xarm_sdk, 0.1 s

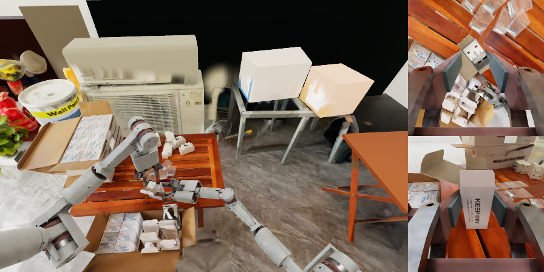R 551 195 62, 27 90 -34, 96 -28 0, 38. L 555 214 142, 9 8 -99, 58 -82 -2, 41. Base. Camera 115 0 818, 71 0 -70, 0 -100 0
right.set_servo_cartesian([551.0, 195.2, 62.2, 179.8, -69.9, 73.7])
right.set_gripper_position(416)
left.set_servo_cartesian([555.1, 213.5, 141.7, -179.0, -6.8, 35.2])
left.set_gripper_position(446)
base.move(0.0, 0.0, 0.0)

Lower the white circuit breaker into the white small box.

right.set_servo_cartesian([550.8, 195.2, 62.5, 180.1, -69.9, 73.5])
right.set_gripper_position(381)
left.set_servo_cartesian([554.9, 212.0, 142.1, -180.0, -3.8, 20.7])
left.set_gripper_position(847)
base.move(-0.1, 0.1, 0.0)
